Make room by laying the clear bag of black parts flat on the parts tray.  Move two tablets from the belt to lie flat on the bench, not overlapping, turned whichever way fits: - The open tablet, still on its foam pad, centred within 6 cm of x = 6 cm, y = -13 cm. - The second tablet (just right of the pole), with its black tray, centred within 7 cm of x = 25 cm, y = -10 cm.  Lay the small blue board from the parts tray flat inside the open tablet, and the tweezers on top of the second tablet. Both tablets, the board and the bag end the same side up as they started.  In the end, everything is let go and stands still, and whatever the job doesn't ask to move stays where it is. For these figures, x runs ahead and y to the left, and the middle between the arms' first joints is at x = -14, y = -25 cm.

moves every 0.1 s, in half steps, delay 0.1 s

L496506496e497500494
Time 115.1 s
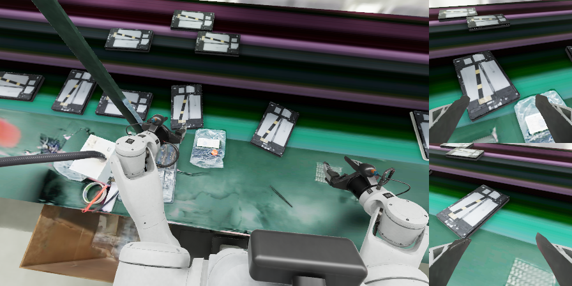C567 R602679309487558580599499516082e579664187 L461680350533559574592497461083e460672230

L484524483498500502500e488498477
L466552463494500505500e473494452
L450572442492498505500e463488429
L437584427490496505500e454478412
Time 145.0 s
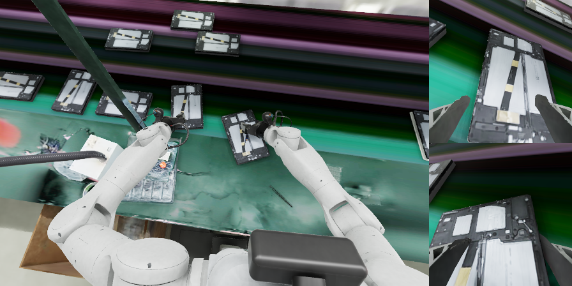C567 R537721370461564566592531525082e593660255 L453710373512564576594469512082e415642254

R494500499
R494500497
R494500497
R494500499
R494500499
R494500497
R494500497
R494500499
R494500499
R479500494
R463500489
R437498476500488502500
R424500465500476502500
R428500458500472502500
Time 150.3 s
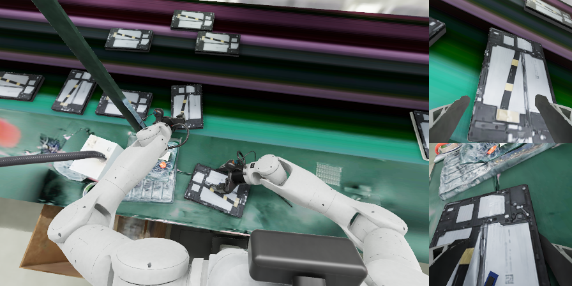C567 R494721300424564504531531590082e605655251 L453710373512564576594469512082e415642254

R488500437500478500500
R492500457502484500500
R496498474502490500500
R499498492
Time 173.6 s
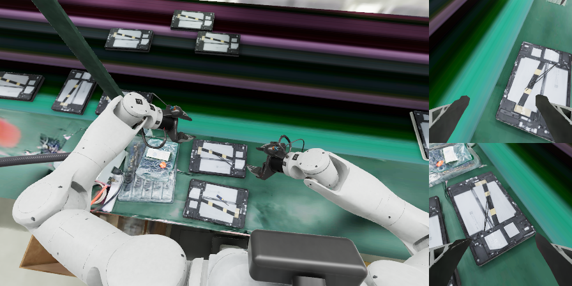C567 R532692317446574539559501580081e629635240 L477690347565574515523499403083e410622264

hold
hold
hold
hold
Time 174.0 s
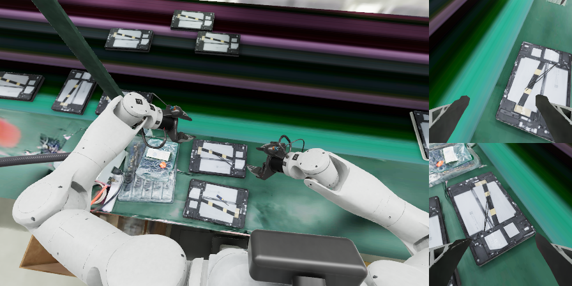C567 R532692317446574539559500580081e629635240 L477690347565574515523499403083e410622264

hold
hold
hold
hold
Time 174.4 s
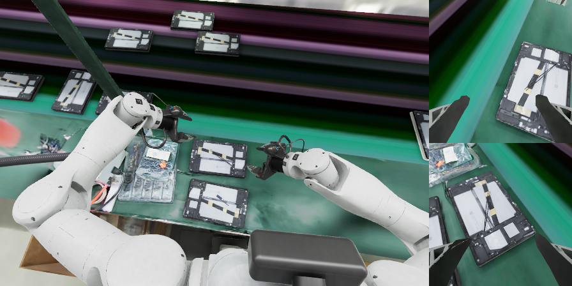C567 R532692317446574539559500580081e629635240 L477690347565574515523499403083e410622264

hold
hold
hold
hold
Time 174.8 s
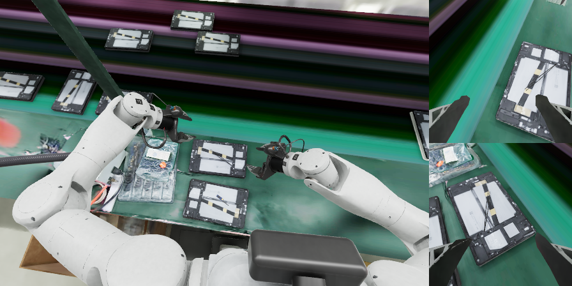C567 R532692317446574539559500580081e629635240 L477690347565574515523499403083e410622264

done
